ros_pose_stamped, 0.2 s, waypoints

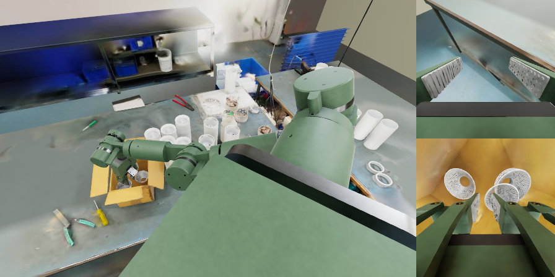R 661 -264 80, 21 2 -98, -7 100 0, 24. L 605 417 106, 72 0 -69, 0 -100 1, 85. Base. Head -58 48. Camera 85 -54 904, 36 -57 -74, -84 -54 0
right_pose: {position: {x: 0.6607, y: -0.2642, z: 0.0796}, orientation: {x: -0.035, y: 0.994, z: 0.005, w: 0.106}}
right_gripper: {position: 0.0237}
left_pose: {position: {x: 0.6047, y: 0.4174, z: 0.1058}, orientation: {x: 0.919, y: 0.004, z: 0.394, w: 0.004}}
left_gripper: {position: 0.0852}
base: {forward: 0.0000, left: 0.0000, turn_left: 0.000}
head: {pan: -1.012, tilt: 0.837}

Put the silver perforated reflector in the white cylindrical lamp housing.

right_pose: {position: {x: 0.6607, y: -0.2641, z: 0.0796}, orientation: {x: -0.035, y: 0.994, z: 0.005, w: 0.106}}
right_gripper: {position: 0.0193}
head: {pan: -1.009, tilt: 0.836}
